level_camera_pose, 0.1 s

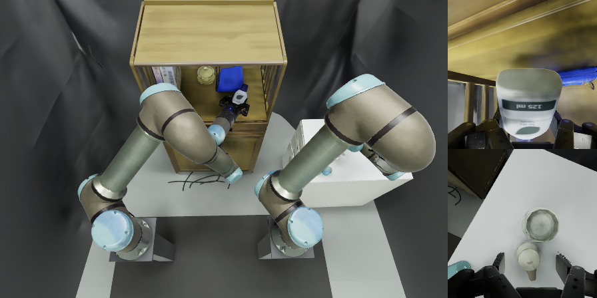R 574 1063 560, -7 98 16, 90 -1 44, 69. L 78 946 760, 37 30 88, -91 -6 41, 60. Camera 1168, 0 89 46, 100 0 0
R644766390493598516590499544069 L520737440537530588409494541060

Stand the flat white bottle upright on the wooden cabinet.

R644766390493598516590499544070 L518735437530503595405494530020
